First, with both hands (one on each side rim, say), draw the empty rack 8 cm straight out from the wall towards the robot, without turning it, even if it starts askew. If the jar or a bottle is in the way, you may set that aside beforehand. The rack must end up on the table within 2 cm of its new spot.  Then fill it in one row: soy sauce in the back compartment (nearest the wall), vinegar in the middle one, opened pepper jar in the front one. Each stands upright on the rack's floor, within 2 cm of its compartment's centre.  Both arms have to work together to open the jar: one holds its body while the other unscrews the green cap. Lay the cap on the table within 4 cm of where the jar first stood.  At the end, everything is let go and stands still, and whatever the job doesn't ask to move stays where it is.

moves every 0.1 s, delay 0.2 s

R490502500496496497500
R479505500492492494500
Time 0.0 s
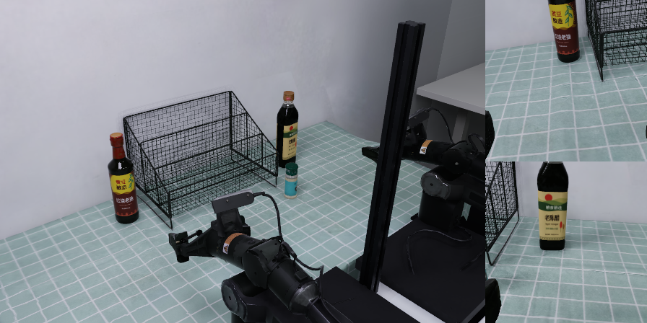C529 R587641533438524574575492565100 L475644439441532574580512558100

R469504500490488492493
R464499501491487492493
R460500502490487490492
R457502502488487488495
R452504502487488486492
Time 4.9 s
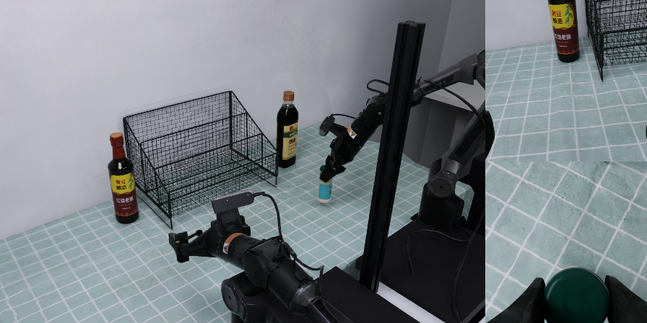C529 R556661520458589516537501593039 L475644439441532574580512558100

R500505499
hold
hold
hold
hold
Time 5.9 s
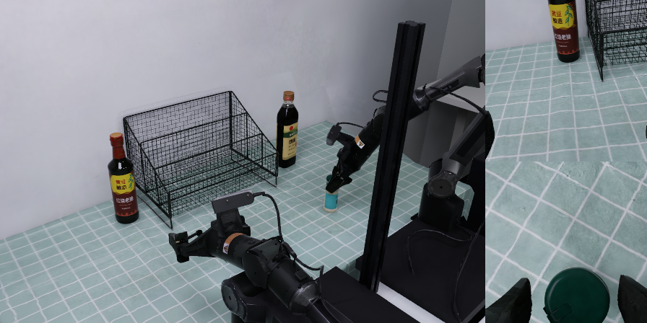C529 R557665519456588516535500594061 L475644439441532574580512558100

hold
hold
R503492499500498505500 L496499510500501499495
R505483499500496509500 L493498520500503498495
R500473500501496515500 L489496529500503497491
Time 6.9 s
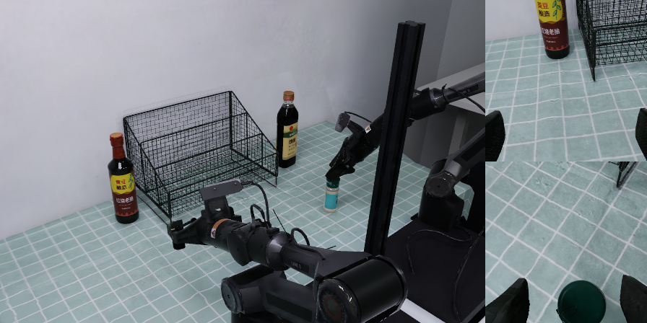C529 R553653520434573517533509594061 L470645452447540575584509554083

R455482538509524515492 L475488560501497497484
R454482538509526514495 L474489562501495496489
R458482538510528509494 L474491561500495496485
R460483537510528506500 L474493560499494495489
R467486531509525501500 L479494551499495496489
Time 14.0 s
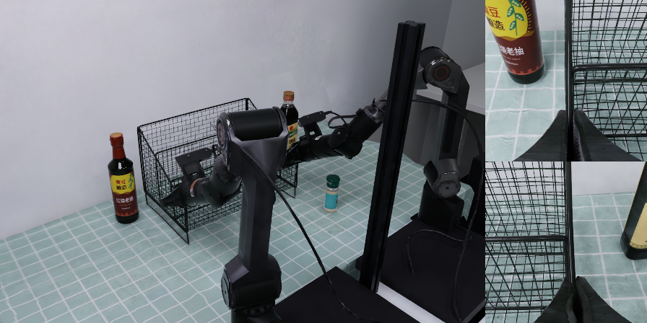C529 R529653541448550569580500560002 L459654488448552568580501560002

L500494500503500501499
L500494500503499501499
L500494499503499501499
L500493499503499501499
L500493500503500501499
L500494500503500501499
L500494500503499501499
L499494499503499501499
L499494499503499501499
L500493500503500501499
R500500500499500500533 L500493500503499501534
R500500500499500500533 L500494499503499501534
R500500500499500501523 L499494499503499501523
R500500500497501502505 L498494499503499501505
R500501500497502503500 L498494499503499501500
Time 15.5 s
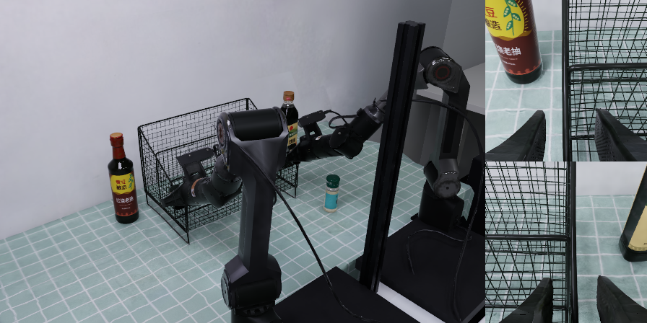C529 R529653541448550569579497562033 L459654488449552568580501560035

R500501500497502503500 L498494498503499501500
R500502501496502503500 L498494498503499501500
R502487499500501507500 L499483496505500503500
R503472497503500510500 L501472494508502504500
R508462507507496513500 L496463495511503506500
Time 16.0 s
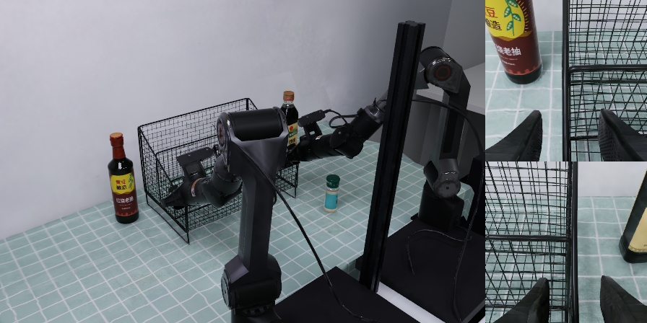C529 R529652540447549569578496562034 L459652488449551569580499560036

R512459519508494515500 L490460497512503508500
R513469528508493513506 L479464500513503509505
R511479531506492510506 L471467503514503511505
R510489529503492508505 L464471508515505511507
R510494527501493507500 L461477513515507511505
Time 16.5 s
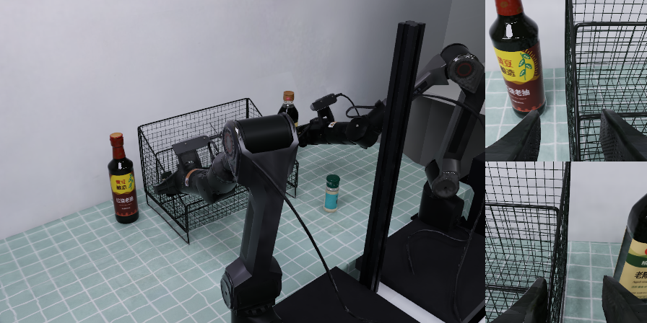C529 R533637547434530569572496570039 L454639488447535577583499556040

R510494527500493507500 L460479516516509509507
R509492527500494508500 L461479516516511509505
R509492527499493508505 L463479515516511508506
R509494527499493508505 L466480513516511507500
R511496529499492508505 L472483510514510506500
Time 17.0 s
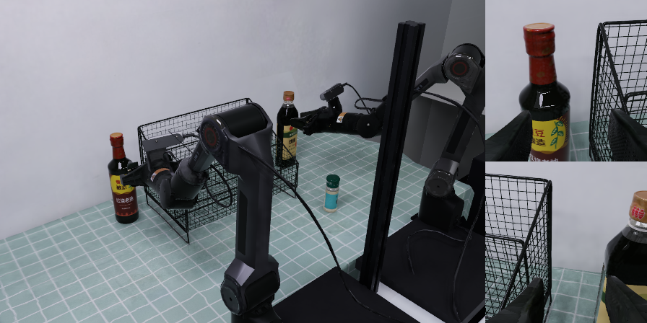C529 R537633559425520563563495577043 L436632493453513587588501548051

R511495531500491508500 L477485508512509505500
R511491534500489509505 L488489505508506503500
R511488536500487510500 L496492502505504501500
R511488535499487510500 L500495500503502500500
R511489532499487510500 L500496499
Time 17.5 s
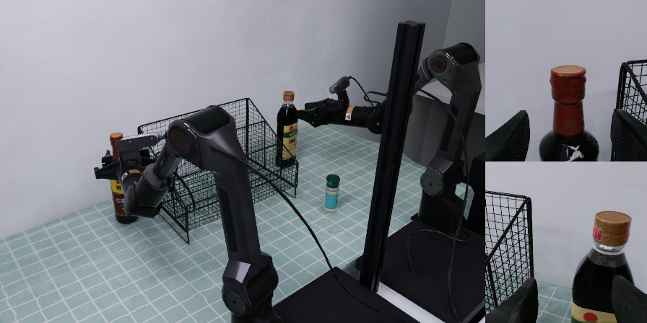C529 R541630571415511552552495585051 L427629497461499592592501539053

R509494522497492507500 L500496499
R506497513496496505500 L500496499
R504499507495499503500 L500496499
R503500507495501503500 L500496499
R504500508494502503500 L500496499
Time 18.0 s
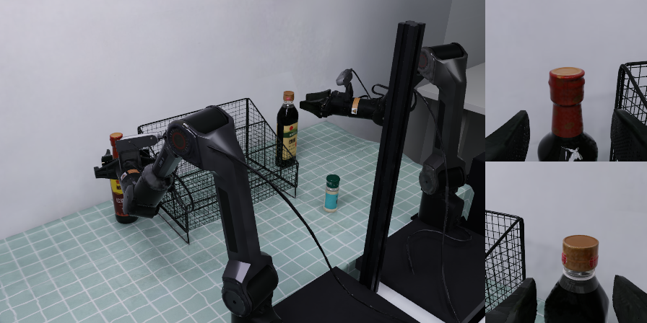C529 R543628577409504540540495592051 L427629497461499592592501539053

R504500509495502503500 L500497499
R504500509495503503500 L500498499
R504500509495503502500
R504500508495502502500
R504500509494503503500
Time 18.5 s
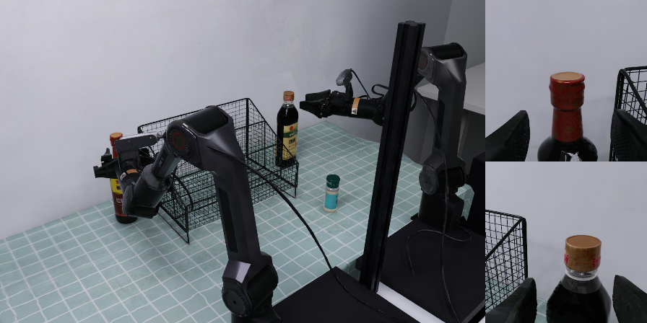C529 R543628577408504540540495592051 L427627497462498592592500538053

R504500509495503503500
R504500508495503502500
R504500508495503502500
R504500509494503503500
R504500509495503503500
R504500509495503502500
R504500508495503502500
R504500509494503503500
R504500509494503503500
R504500509495503503500
R504500508495503502500
R504500508495503502500
R504500509494503503500
R504500509495503503500
R504500508495503503500
R504500508495503502500 L496499509
R504500509495503502500 L493499517
R504500509494503503500 L489498525501500500500
R504500509494503503500 L488500528
R504500509495503503500 L488501528
R504500509495503502500 L488501527500498499500
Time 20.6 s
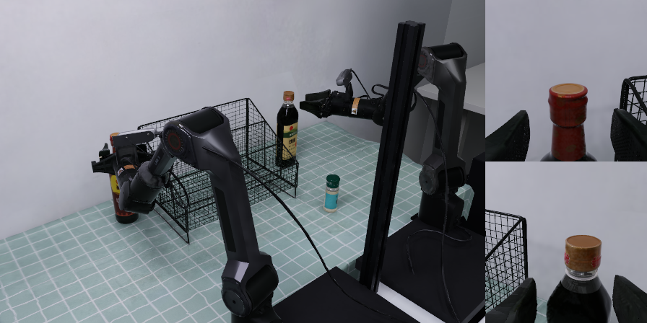C529 R543628577408504540539495592051 L424626503463495593593501537053

R504500508495503502500 L492501518
R504500509495503503500 L495502509
R504500509494503503500 L497502503499499499460
R504500508495503502500 L498502502499499500460
R504500509495503503500 L499502501499499500463
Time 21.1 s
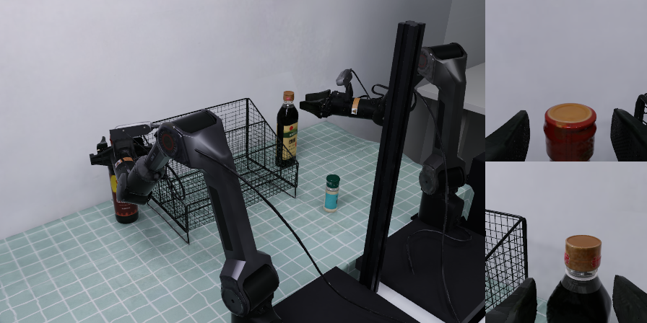C529 R543628577408504540539495592051 L421626510462495592592500538038

R504500509495503503500 L499502501499499500471
R504500508495503502500 L499502501499499500471
R504500509495503502500 L499502501499499500471
R504500509494503503500 L501487500503500502490
R504500509494503503500 L503471498507500505490
R504500509495503502500 L505449496511501507490
R504500509495503502500 L508428495515502510490
R504500509495503503500 L512408492515503509490
R504500509495503503500 L517388490515504509490
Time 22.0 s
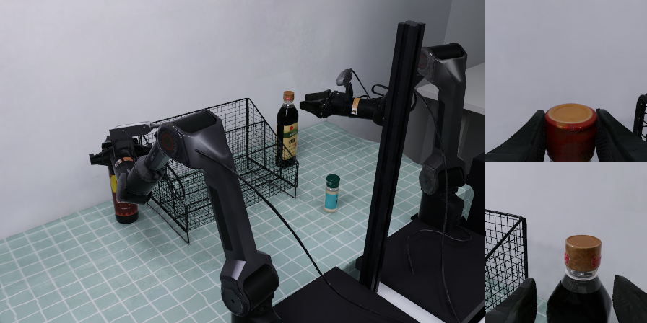C529 R543628577408504540539495592051 L421626510462496592592500538030

R504500508495503503500 L521370487516504509490
R504500508495503503500 L524361485516505510490
R504500509495503502500 L526362482515506509490
R504500509495503502500 L528367481513506508490
R504500509494503503500 L529372480511506507490
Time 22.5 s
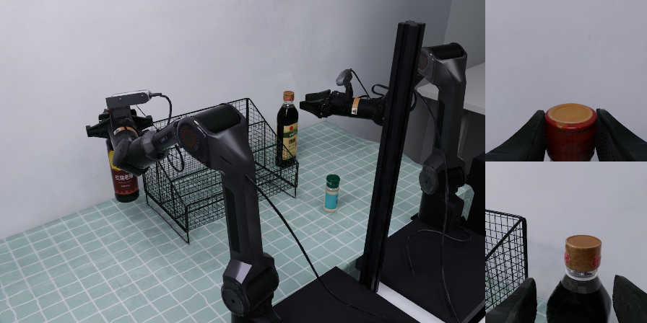C529 R543628577408504540539495592051 L423601507463495593593499537030

R504500509494503503500 L531375479510505506490
R504500508495503503500 L540381485510508506490
R504500509495503502500 L548387491509510505490
R504500509495503502500 L558408506509513505490
R504500509494503503500 L565428517509515504490
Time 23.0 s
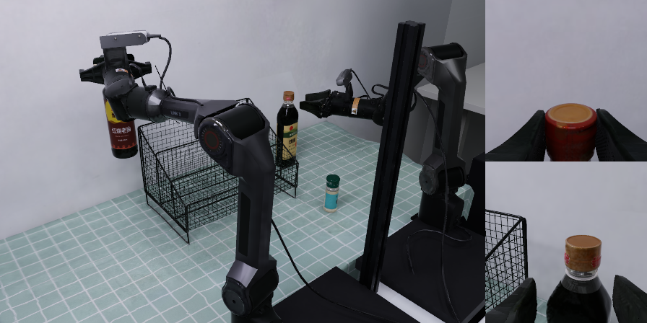C529 R543628577408504540539495592051 L428569505468494595595499532030

R504500509494503503500 L567450526509516503490
R504500509495503502500 L562464529509516502490
R504500509495503502500 L555472530510514503490
R504500509495503502500 L551474529510512503490
R504500509495503503500 L548470525511511504490
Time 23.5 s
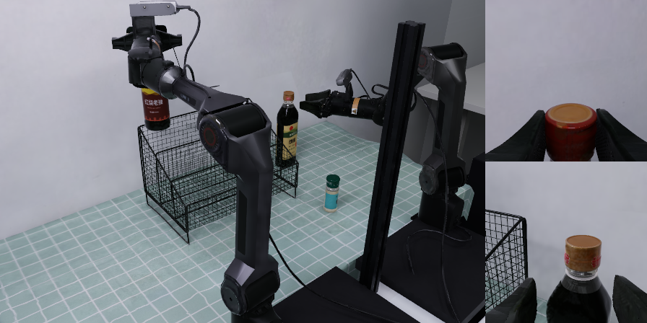C529 R543628577408504540539495592051 L450565521490495599600498510030

R504500509495503503500 L547465521512510503490
R504500508495503502500 L543461515513508503490
R504500508495503503500 L540459511513507502490
R504500509494503503500 L536458507513506502490
R504500509495503503500 L534458506513505502490
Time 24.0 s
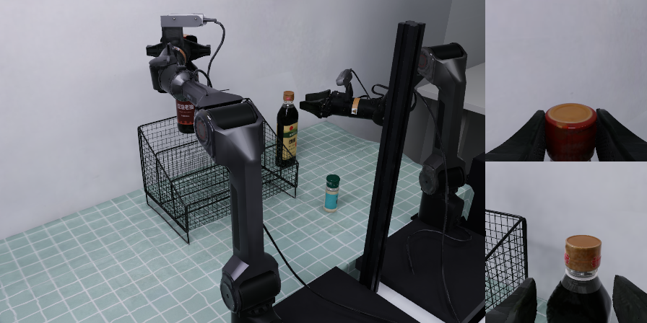C529 R543628577408504540539495592051 L466573536506496600600499494030

R504500509495503503500 L529462502513505502490
R504500508495503502500 L524467498514504502490
R504500508495503502500 L517473493514503501490
R504500509495503503500 L512479489514503501490
R504500509495503503500 L510484488514503501490
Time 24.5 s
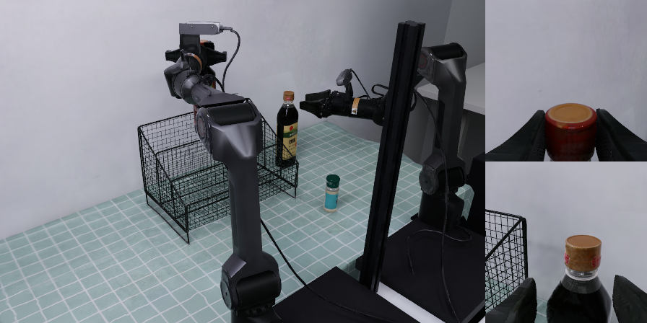C529 R543628577408504540539495592051 L474580543511494599599499489030

R504500509495503502500 L510486488515503502490
R504500509495503502500 L510486489516503502490
R504500509494503503500 L510484489517503502490
R504500509495503503500 L511481489518503502490
R504500509495503503500 L511478489519503502490
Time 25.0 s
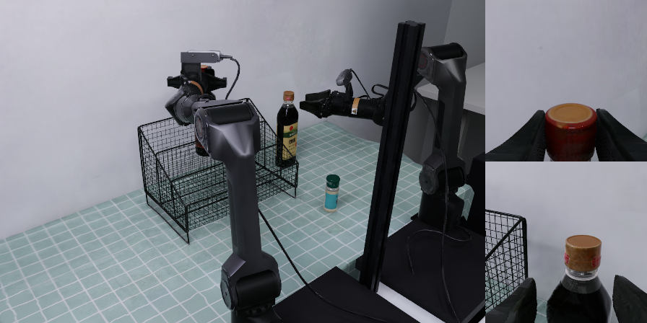C529 R543628577408504540539495592051 L472598544510496599600499490030

R504500508495503502500 L511473490519504502490
R504500508495503502500 L511468491520504502490
R504500509495503503500 L511463492519504502490
R504500509494503503500 L511460492519504502490
R504500508495503502500 L510469495514503502490
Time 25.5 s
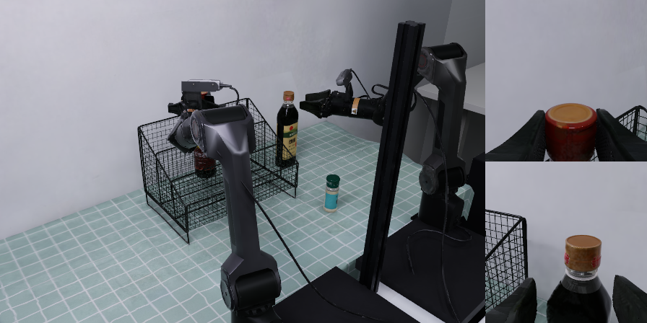C529 R543628577408504540539495592051 L472614544509496600600499491030

R504500508495503503500 L508480498509502502490
R504500509495503503500 L506491500504502501490
R504500509495503502500 L503504503500501500490
R504500508495503502500 L503502503
R504500509494503503500 L503500502
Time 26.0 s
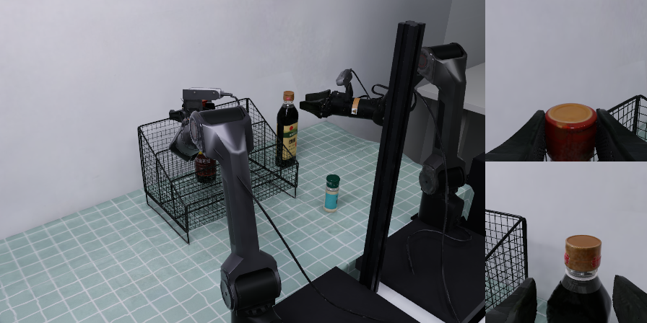C529 R543628577408504540539495592051 L472616544509495599600500491030

R504500509494503503500 L503500502
R504500508495503503500 L503500502
R504500508495503502500 L503500502
R504500509495503502500 L503500502
R504500509494503503500 L503500502
R504500508495503503500 L503500501
R504500508495503503500 L502500501
R504500509495503502500 L502500501
R504500508495503502500 L502500501
R504500509494503503500 L502500500
R504500509495503503500 L502500500
R504500508495503502500 L502500500
R504500508495503502500 L502500500
R504500509494503503500 L502500500
R504500509495503503500 L502501500
R504500508495503502500
R504500508495503502500
R504500509494503503500
R504500509495503503500
R504500509495503503500
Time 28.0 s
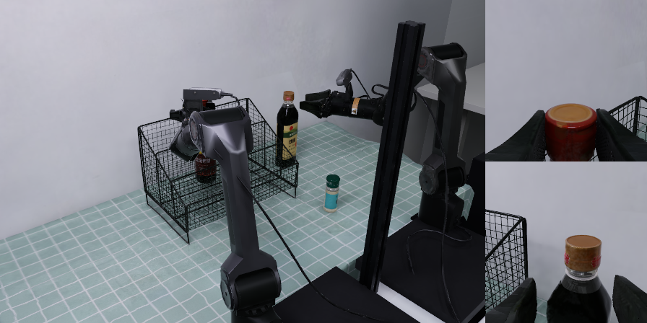C529 R543628577408504540539495592051 L472616545509494599600500491030

R504500509495503502500
R504500509495503502500
R504500509495503503500
R496499514494503503500
R489499519493503504500
R482499524492504505500
R479501526491505505500
R479502526491505505500
R480501526491505505500
R488502521492504504500
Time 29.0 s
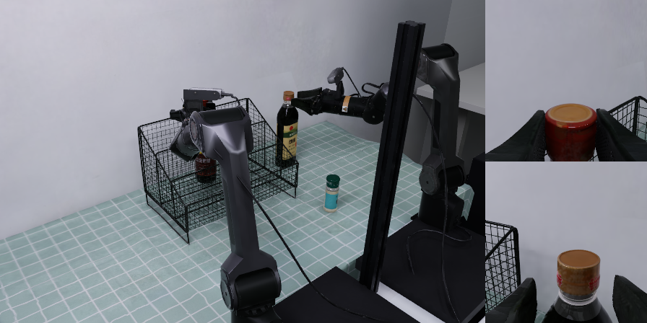C529 R535627583409502540540498591051 L473616545510494599600500490030

R496502515493504503500
R502502511493504503460 L500500500500500500536
R503502510494504503460 L500500500500500500536
R503502510494503502463 L499500500500500500529
R503502509494503502468 L494499499499499500509
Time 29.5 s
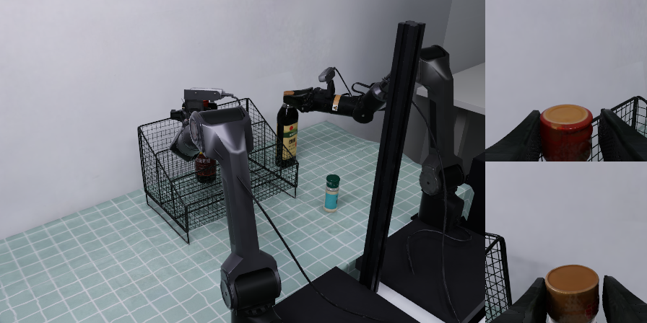C529 R531627586409501542542500591033 L474616545511494599599500489056

R503502509494503502468 L492499498
R503502509494503502468 L492499498
R503502509494503502490 L491499498
R504487508497503506490 L490496485
R504473507499503510490 L488493472
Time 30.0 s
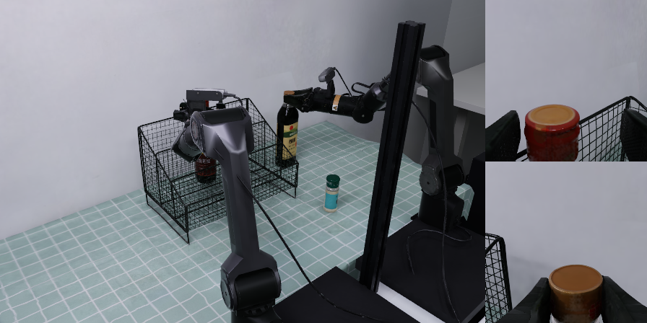C529 R531627586409501542542500591032 L475616545512494599599499488065

R505456504500505511490 L490490454500497501500
R507439500501508512490 L491485443500496502500
R508427494501514512490 L503491440498496503500
R509418490502518514490 L513499441496496504500
R509420489502520515490 L523507445494496504500
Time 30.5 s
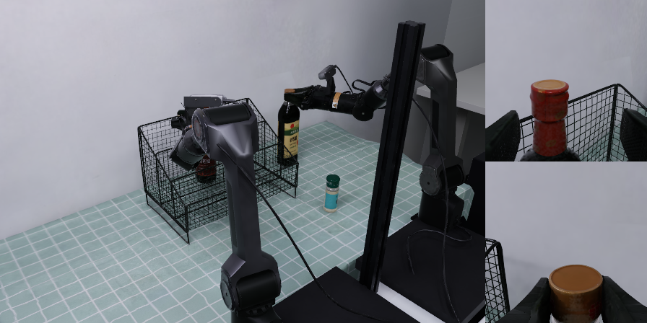C529 R532622585412503548548500588032 L476616528510497599599496490065

R510426490502521514490 L527512448493496504500
R512432490501519513490 L529514450492496503505
R513436489500517513490 L528517451491496503505
R513435487501515513490 L527518451491497503500
R513431485502513513490 L527519451491497503500
